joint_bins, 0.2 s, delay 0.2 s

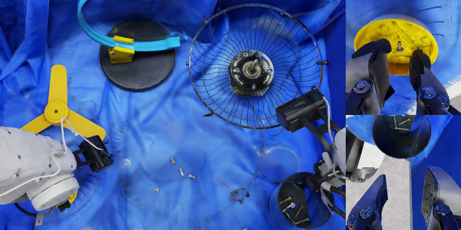R joints -101 84 91 -129 65 -6 32, 291 -249 254, 0 0 -100, 43 -90 1, 35. L joints -23 -76 71 -105 -18 10 -26, 307 238 27, 0 13 -99, -87 -50 -6, 16. Camera 186 4 1022, 27 -1 -96, -3 -100 0

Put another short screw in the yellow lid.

128 128 128 128 128 128 128 74 127 129 128 126 130 129 130 34
